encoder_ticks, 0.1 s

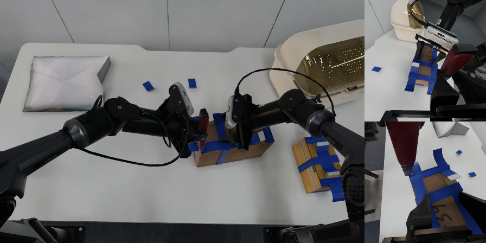R joints 7 94 -53 46 49 -103, 304 -147 156, 11 59 -80, 99 -17 1, 73. L joints -40 95 -61 -72 36 81, 251 -62 253, 11 -83 -55, -93 -28 23, 28. Camera -8 -8 845, 43 -2 -90, -1 -100 2
2129,3116,1449,2567,2601,873,73,1598,3124,1355,1227,2459,2966,28

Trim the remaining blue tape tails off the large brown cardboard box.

2130,3145,1472,2541,2589,875,74,1665,3177,1279,1264,2494,2982,0
